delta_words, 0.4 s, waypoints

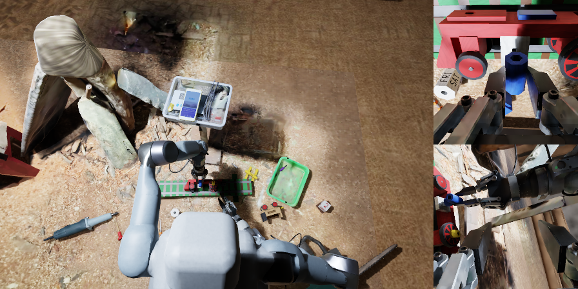R 18 1270 256, -53 19 83, 18 -93 33, 50. L -98 1430 374, -1 94 -34, 100 2 2, 20. Camera 1568, 0 92 40, 100 0 0

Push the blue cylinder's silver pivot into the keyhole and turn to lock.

R tipaway 0 open 1 L down 7 near 1 tipaway 0 close 20
